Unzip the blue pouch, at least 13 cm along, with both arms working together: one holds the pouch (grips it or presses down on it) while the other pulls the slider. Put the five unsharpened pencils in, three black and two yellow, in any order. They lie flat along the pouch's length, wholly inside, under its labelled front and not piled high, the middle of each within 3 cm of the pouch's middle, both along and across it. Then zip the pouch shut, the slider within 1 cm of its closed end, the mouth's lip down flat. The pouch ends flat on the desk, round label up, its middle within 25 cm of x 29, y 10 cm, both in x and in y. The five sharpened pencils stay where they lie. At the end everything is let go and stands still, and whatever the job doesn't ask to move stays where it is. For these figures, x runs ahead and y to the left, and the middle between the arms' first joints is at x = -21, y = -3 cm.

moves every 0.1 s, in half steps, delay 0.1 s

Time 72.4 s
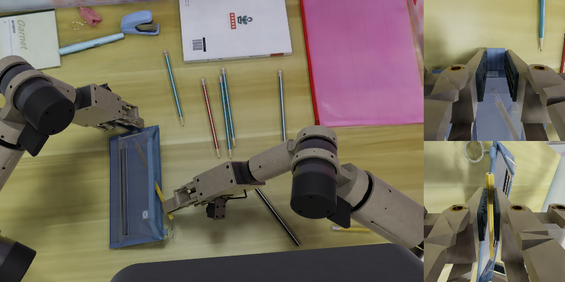C570 R479708292430570487433429479007e582676267 L461716335539591514591460508017e406668270

R500500500500500500508
hold
hold
hold
R500498500
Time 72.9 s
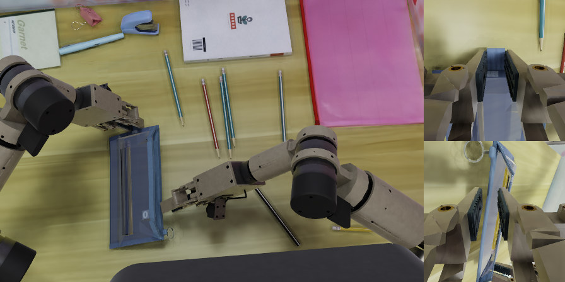C570 R479708292430570487433429479016e583676267 L461716335539591514591460508017e406668270

hold
R502500499e519496520
R503498500e525494526
R512492505
R517482502
R534470503
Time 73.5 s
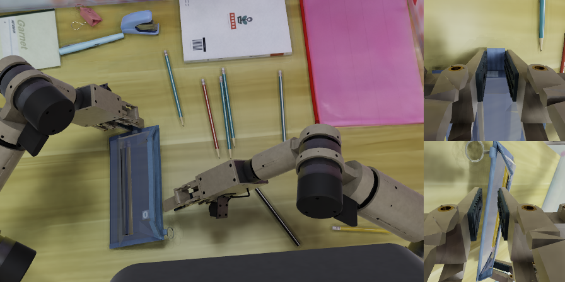C570 R480706292430570487433429479016e586675271 L461716335539591514591460508017e406668270

R549458506e547496534
R575482493502490480506e537478550 L502494483
R599512478508480460506 L503490466
R603522471510478453507 L504494452
R608532467512476449500 L505500441
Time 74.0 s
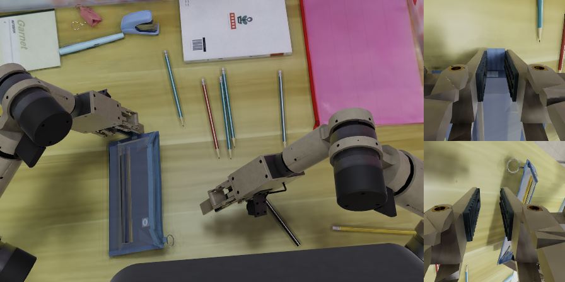C570 R501703289448584483422445469021e591671279 L461714330539591514591460508016e406670268

R611532468512476449512 L504508461
R611532468511478447511 L502512480
R598528471509480454515e476496494 L501506492
R588526474508480460510e480504485
R557520478505486472509
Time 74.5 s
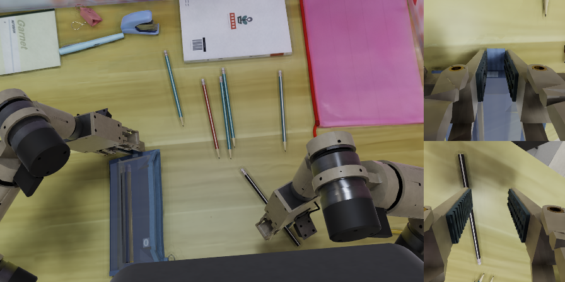C570 R528711282493599486415486450036e587666282 L462716322539591514591460508016e405675262

R534512487503494485500
R518506493502498493500
R506504498
R502504499
hold
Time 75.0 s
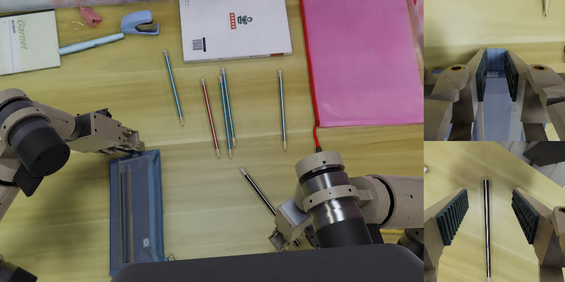C570 R537713279507599489418500443044e585666281 L462716323539591514591460508016e405675262

R503502497
R504502499
hold
hold
hold
hold
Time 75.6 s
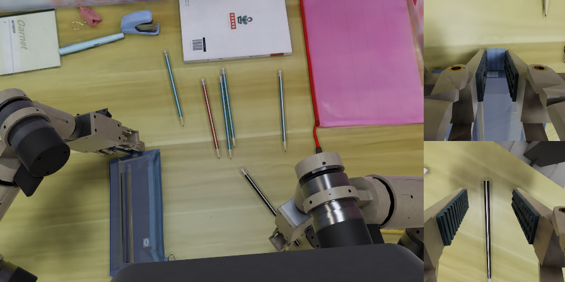C570 R537713279508599489417500444044e586666281 L462716323539591514591460508016e405675262

R501508502499500498475
R501516504499500498475
R502522506500500500484
R504526505
R504522502
